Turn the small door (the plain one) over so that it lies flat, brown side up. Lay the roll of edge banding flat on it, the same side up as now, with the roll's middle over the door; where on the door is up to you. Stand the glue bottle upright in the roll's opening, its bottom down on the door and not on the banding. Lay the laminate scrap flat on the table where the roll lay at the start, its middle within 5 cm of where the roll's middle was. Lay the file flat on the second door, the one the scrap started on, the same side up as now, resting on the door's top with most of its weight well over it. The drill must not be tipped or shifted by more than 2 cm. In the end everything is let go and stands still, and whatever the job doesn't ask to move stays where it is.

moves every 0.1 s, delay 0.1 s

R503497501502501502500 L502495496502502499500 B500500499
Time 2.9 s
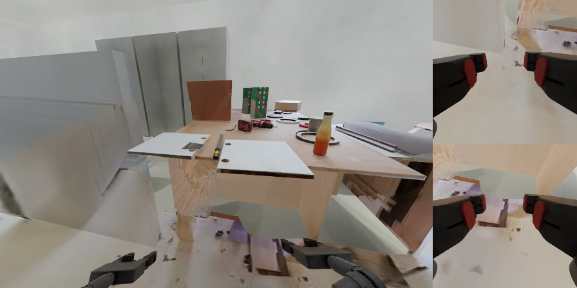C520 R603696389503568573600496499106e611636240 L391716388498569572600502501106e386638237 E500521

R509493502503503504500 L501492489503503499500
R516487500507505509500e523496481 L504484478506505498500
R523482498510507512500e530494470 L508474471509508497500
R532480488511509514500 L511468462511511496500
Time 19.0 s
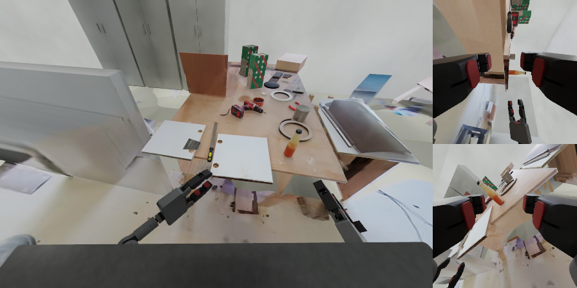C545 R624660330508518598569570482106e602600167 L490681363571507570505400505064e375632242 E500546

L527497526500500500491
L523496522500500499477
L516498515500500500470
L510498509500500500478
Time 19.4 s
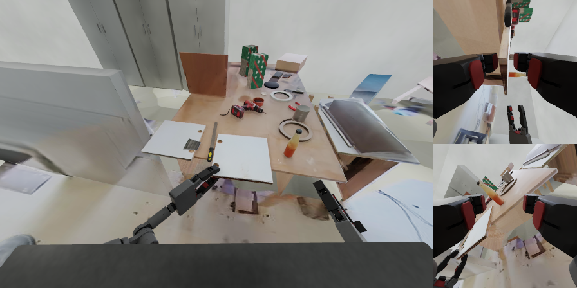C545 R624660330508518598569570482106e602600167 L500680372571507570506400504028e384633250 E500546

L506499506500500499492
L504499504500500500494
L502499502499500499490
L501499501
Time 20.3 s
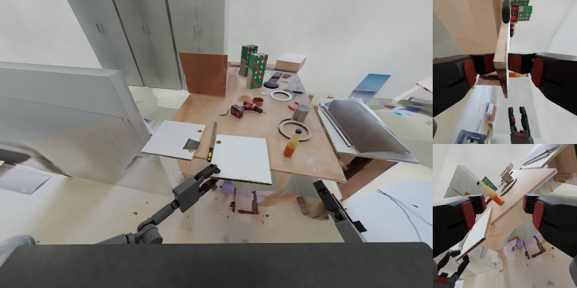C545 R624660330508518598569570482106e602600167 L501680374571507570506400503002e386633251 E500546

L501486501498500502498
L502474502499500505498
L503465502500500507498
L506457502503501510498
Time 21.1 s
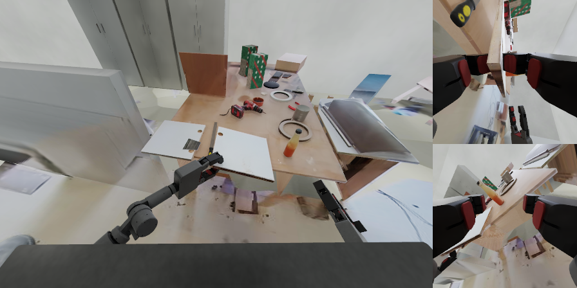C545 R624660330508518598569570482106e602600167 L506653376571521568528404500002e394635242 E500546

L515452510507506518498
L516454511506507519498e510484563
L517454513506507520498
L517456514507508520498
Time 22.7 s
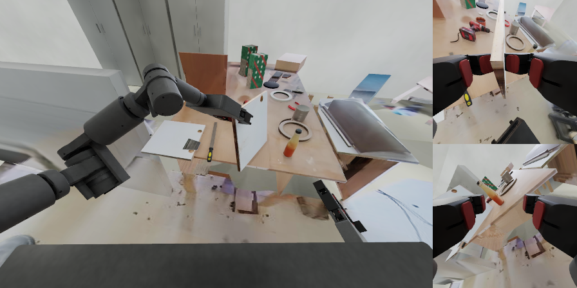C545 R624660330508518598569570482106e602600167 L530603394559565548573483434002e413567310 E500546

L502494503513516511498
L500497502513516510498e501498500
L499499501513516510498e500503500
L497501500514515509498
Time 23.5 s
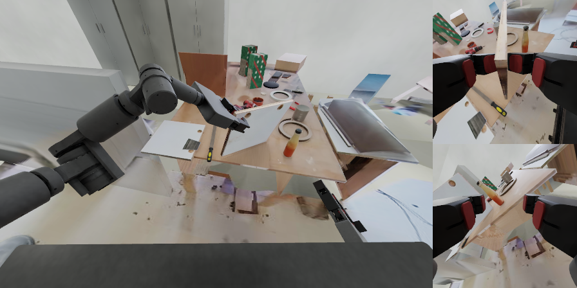C545 R624660330508518598569570482106e602600167 L529604393563562546535530411002e406571311 E500546

L489512493517514506498e482540492
L488517492518513505498
L487518491518513504498
L484523489519512503498
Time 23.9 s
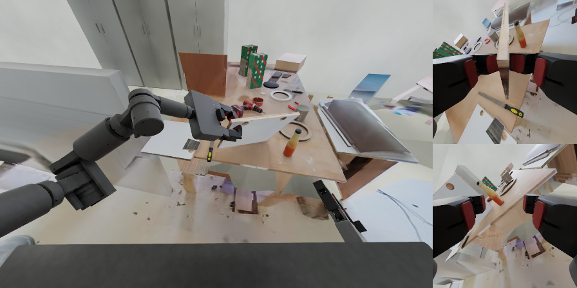C545 R624660330508518598569570482106e602600167 L524611388569555548515553417002e396586306 E500546

L483525488519512503498e469551471
L483529487520511502498e471553463
L483532486520510501498
L482537485520509501498
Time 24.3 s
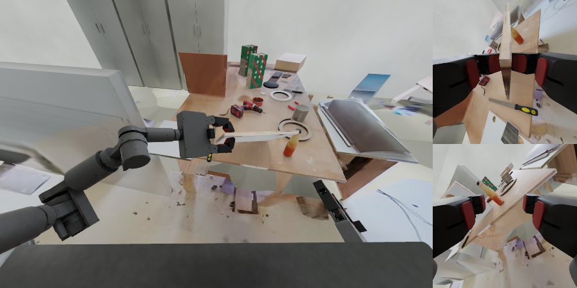C545 R624660330508518598569570482106e602600167 L518624382576542550502575434002e381605292 E500546

L483540485521508500498e469536450
L485543483520507500498e476532450
L487544481519505501498
L491544481517504502498
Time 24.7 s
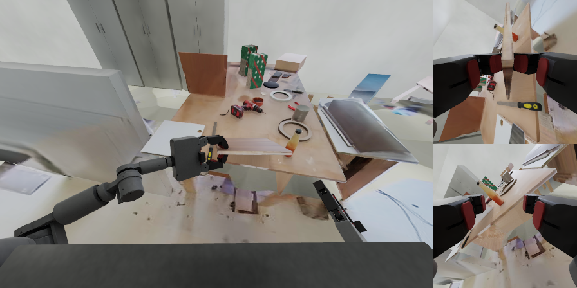C545 R624660330508518598569570482106e602600167 L512639376581529552497589455002e371617275 E500546

L494545481517503502498e496516468
L497544482516502502498
L500544482516501503498
L501539485514500502498
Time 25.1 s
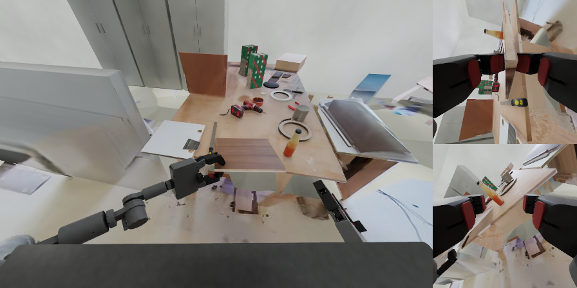C545 R624660330508518598569570482106e602600167 L509662368582518555492598480002e371626261 E500546

L502537487512500501498
L502528492509500500498
L501523495506500499498
L502516499503500498498
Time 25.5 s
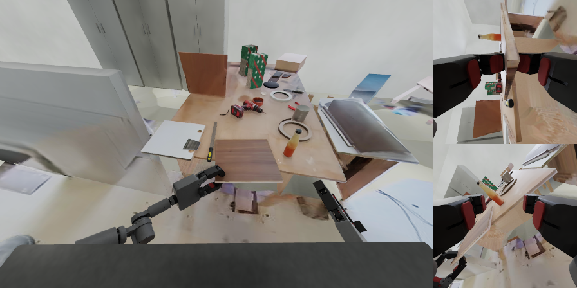C545 R624660330508518598569570482106e602600167 L510676364582511557491599494002e380630256 E500546

L502513501502500498498
L505507504
L508504506501500498498
L509502507
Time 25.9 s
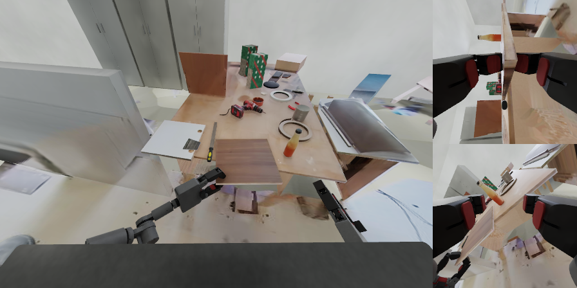C545 R624660330508518598569570482106e602600167 L511680365582507557494600496002e386631259 E500546

L509499507
L506500505e510501501
L505499504e508501499
L503499501
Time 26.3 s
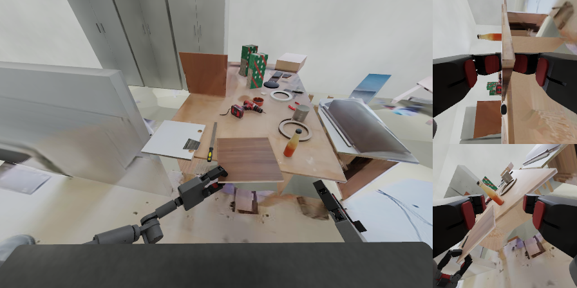C545 R624660330508518598569570482106e602600167 L514680368582507557494600496002e391630261 E500546

hold
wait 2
L500499500500500500514
L499500499500500500508
L498500498500500500529
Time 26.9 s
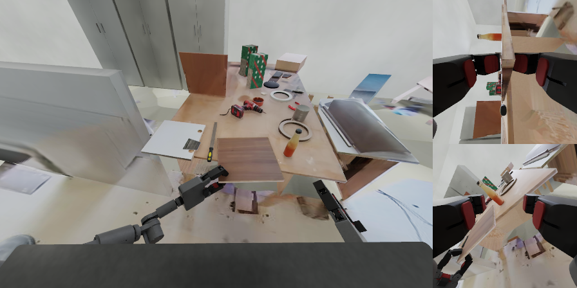C545 R624660330508518598569570482106e602600167 L514680368582507557495600496011e391630261 E500546

L498498498501500501522
L496500497500500501539
L494500496501500501539
L486500490502500501529
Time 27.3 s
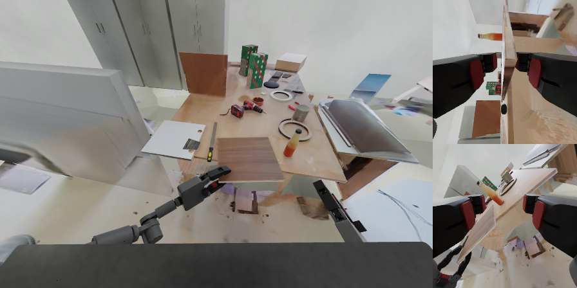C545 R624660330508518598569570482106e602600167 L513679367582507557496600494064e388631258 E500546

L479500485502500501527
L468502477501500501518
L459501471500500501517
L460497471496500499508
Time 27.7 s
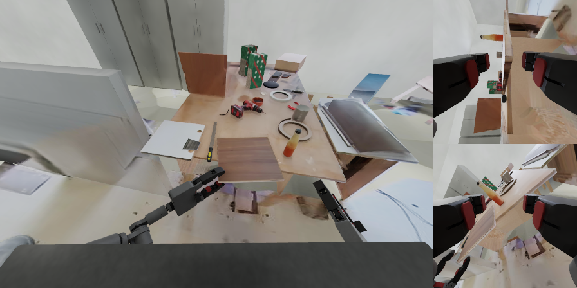C545 R624660330508518598569570482106e602600167 L500679358582506557496600494093e377630250 E500546

L465494474492499497512
L477485483485498493500e469490475
L487479490480498490505
L494474495476497488507
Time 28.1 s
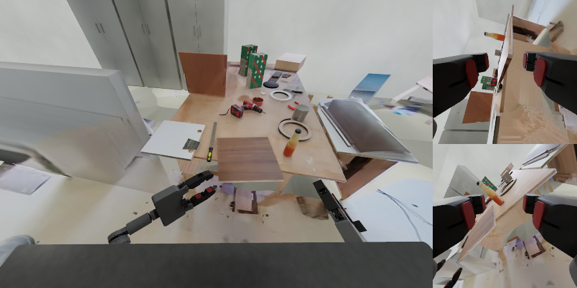C545 R624660330508518598569570482106e602600167 L490672350581510557508595472106e363627241 E500546

L498471499474496487500
L499474499477497489500
L499479499479498490500
L500485499486498493500
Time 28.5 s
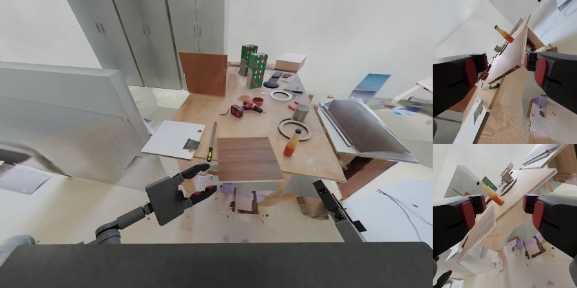C545 R624660330508518598569570482106e602600167 L489661350581516556528575440106e355622239 E500546

L500492499492499497500
L500496500
hold
hold
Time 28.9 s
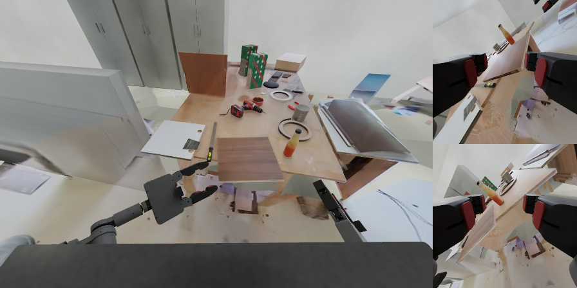C545 R624660330508518598569570482106e602600167 L489658350581517556531568434106e353621239 E500546

hold
B501494500
B502490500
B502485500
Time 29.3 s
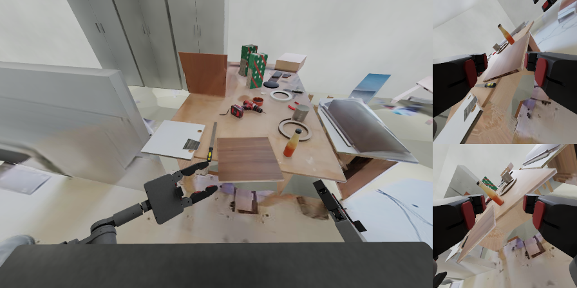C545 R625660330508518598569570482106e603600167 L489658350581517556530569434106e354621240 E500546

B502482500
B502481500
B502480500
B502480500
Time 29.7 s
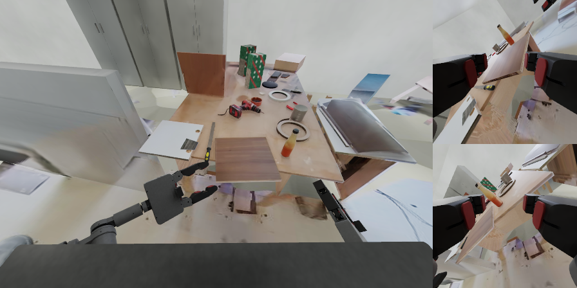C545 R626662333508518598569570482106e604602170 L491660353581517556530569435106e355623243 E500546

B503480500
B503480500
B503480500
B502480500
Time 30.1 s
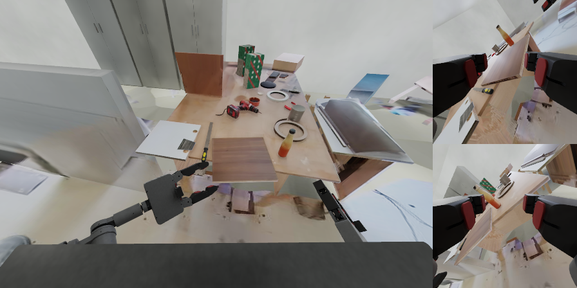C545 R624665335508518598569570482106e602605172 L488663355581517556530569435106e353626244 E500546

B502480500
B502481500
B502481500
B502481500
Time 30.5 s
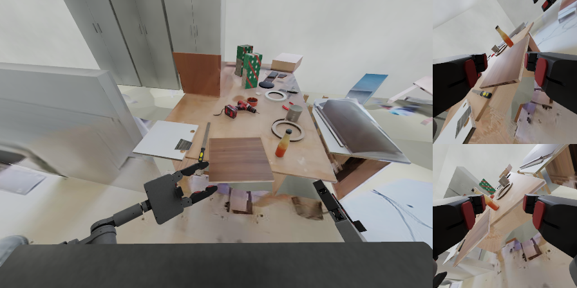C546 R627664331507518598569570482106e606604167 L491663350581517556531569435106e356625238 E500546

B502481500
B503480501
B503480500
B503480500
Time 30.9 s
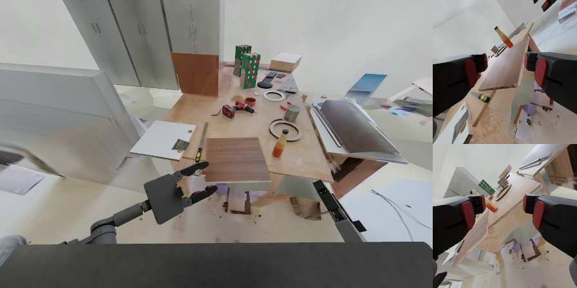C545 R624660336507518598569570482106e603600173 L489658355581517556531569435106e354621244 E500546

B502480500
B502480500
B502480500
B502480500
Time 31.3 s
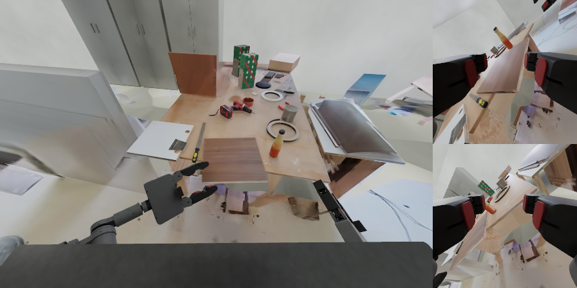C545 R628660333507518598569570482106e607600170 L492659352581517557531569435106e357621241 E500546

B502481500
B503481500
B503481500
B503480500
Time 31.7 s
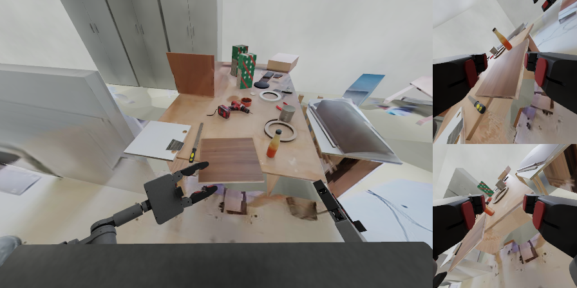C545 R627662330508518598569570482106e605602167 L491661350581517556530569435106e355623240 E500546

B502480500
B502480500
B502480500
B502480501
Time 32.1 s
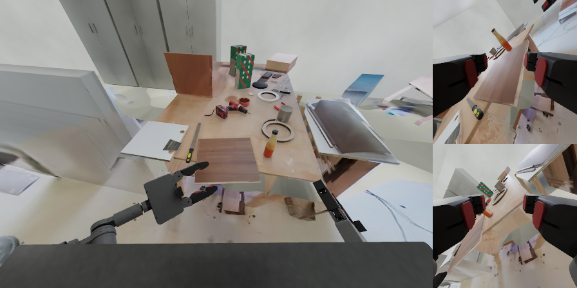C545 R622662336508518598569570482106e600601173 L486660356581517556530569435106e351622245 E500546

B502480500
B502485500
B502490500
B502495500
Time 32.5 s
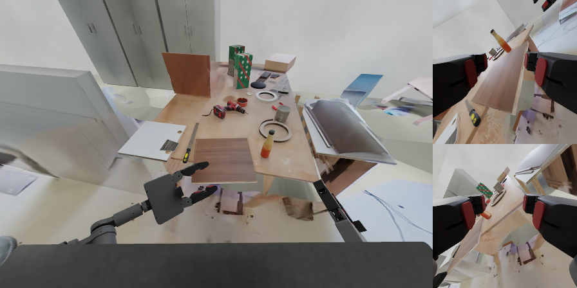C545 R626660333508518598569570482106e603600170 L490659353581517556530569435106e354621242 E500546

hold
hold
hold
L496500505498498499500
L491500510496497498500
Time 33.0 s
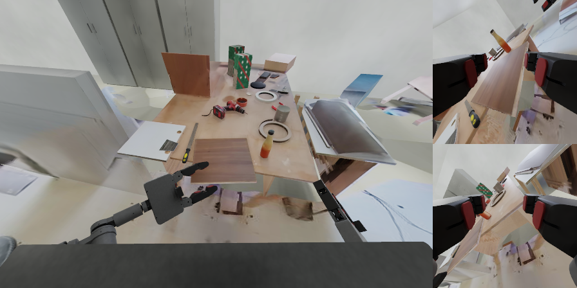C545 R623661329509518598569570481106e600601166 L487659350581518556530569434106e351622240 E500546

L483501520492494497500
L476501529488491496500
L469500538485489494500
L464501543482487494500
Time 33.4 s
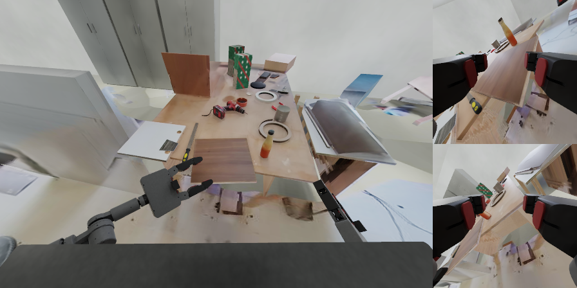C545 R623661329509518598569570481106e600601166 L479660360576522561541557429106e352622239 E500546

L463501545481487494500
L463502545482487493500e505500519
L463501546482486493500
L462500546481486494500
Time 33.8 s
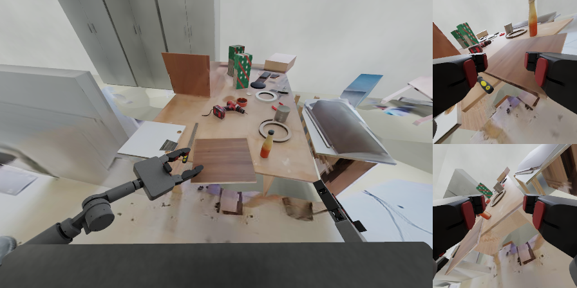C545 R623661329509518598569570481106e600601166 L461661382564535568562529427106e355623247 E500546

L464499545482486494500e507494536
L466500544483486494500e508491539
L473503538484484496500
L481503532485483498500
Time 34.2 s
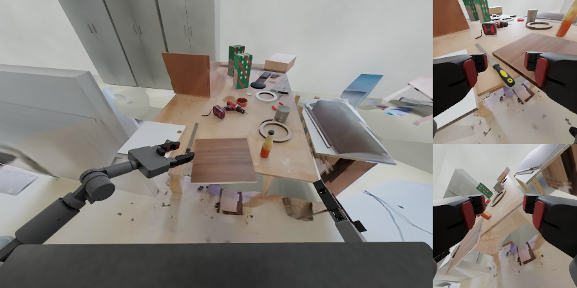C545 R623661329509518598569570481106e600601166 L446661401551549571579505439106e363622261 E500546

L490507525487482501500
L497510519488480503500
L501510516488479504500
L501511514488479505500
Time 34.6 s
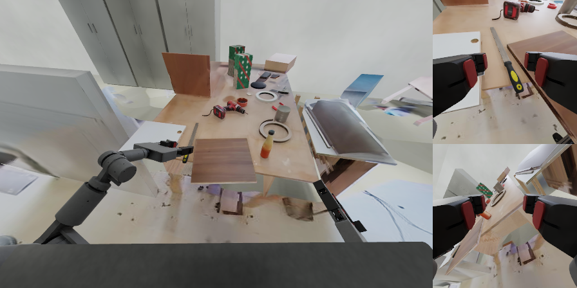C545 R623661329509518598569570481106e600601166 L444667410529565571593497465106e385623274 E500546

L500509512490482505500
L502505511492485504500
L502503508495490502500
L501501505497493501500e506485516
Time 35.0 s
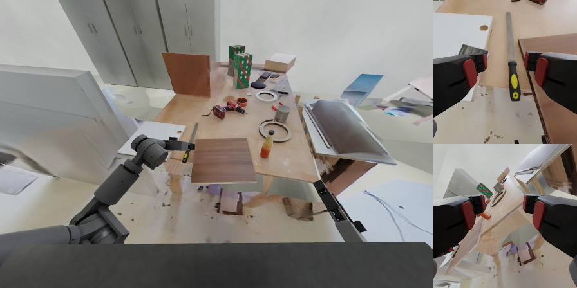C545 R623661329509518598569570481106e600601166 L445670415510574566599500486106e403617285 E500546

L500500503499497501500e497491511
hold
hold
hold
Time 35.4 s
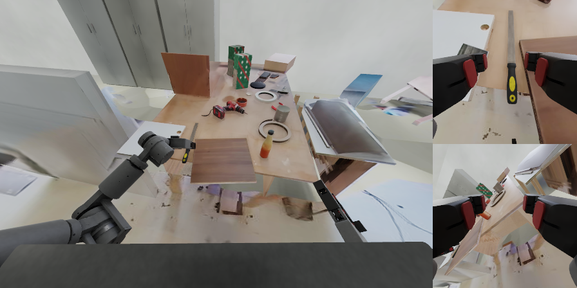C545 R623661329509518598569570481106e600601166 L445670415507575566599500489106e404614288 E500546

hold
L501503497500499500474
L502505494499499499474
L502507496499499499488
L501508499500500500492e490499503
L500510500500500500510e486499503
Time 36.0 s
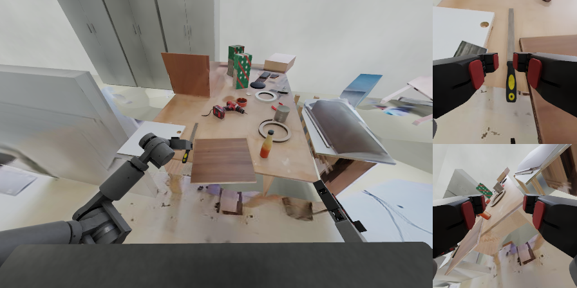C545 R623661329509518598569570481106e600601166 L446673414507575566600500490071e403615287 E500546

L499511500
L500509500
L500508500
L500506500500500500508
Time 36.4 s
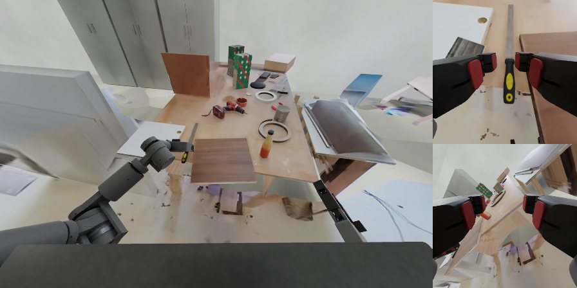C545 R623661329509518598569570481106e600601166 L445676414507575565600499490070e401614288 E500546

L500504500e492498503
L500503500e491497504
L500502500500500500505
L499503500500500500476
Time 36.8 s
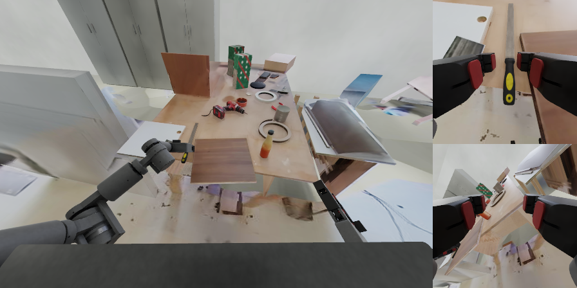C545 R623661329509518598569570481106e600601166 L445677414507575566600500490065e399614288 E500546

L498504500500500500478
L496504499500500500476
L497504499500500500475
L498504500500500500488
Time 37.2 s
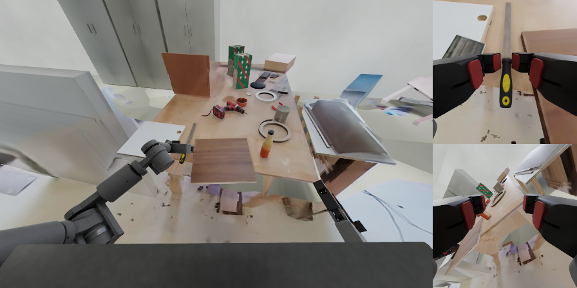C545 R623661329509518598569570481106e600601166 L444679414507575566600500490014e398614288 E500546

L500501501500500500487e495496504
L500501501e495495505
L500500503
L500499504
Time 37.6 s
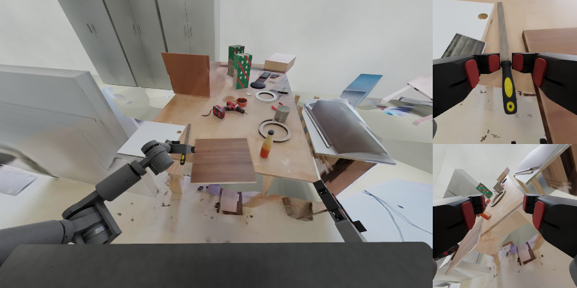C545 R623661329509518598569570481106e600601166 L444679415507575566600500490004e397614289 E500546

L500499503
hold
hold
hold
